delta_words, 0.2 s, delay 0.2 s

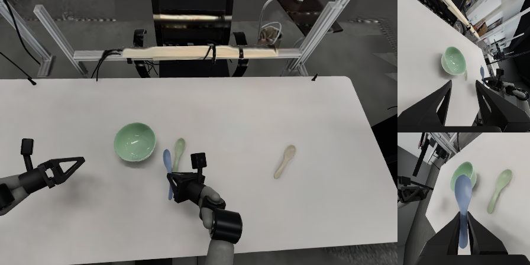R -61 641 121, -71 49 50, 67 68 29, 14. L -333 597 157, 73 36 58, 56 -79 -23, 49. Base. Camera 772, 3 92 39, 100 -4 0

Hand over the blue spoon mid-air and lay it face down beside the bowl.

R left 23 up 16 away 11 cw 1 tipleft 12 close 14 L right 46 up 1 near 11 tipaway 1 cw 5 tipright 11 open 1 B500500500
